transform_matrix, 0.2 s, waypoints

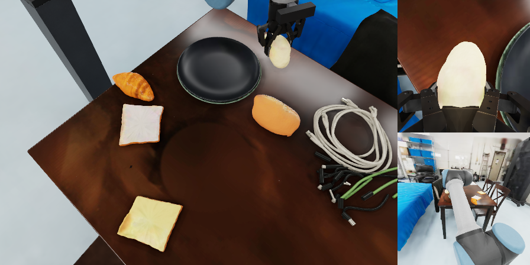R 866 306 53, 23 -7 -97, -54 -84 -7, 52. Camera 1078 -294 652, -30 33 -89, 75 67 0
matrix: 0.808 -0.545 0.225 0.866 -0.545 -0.836 -0.067 0.306 0.225 -0.069 -0.972 0.053; gripper: 0.052

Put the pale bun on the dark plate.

matrix: 0.753 -0.618 0.227 0.838 -0.616 -0.783 -0.088 0.251 0.232 -0.073 -0.970 0.085; gripper: 0.013
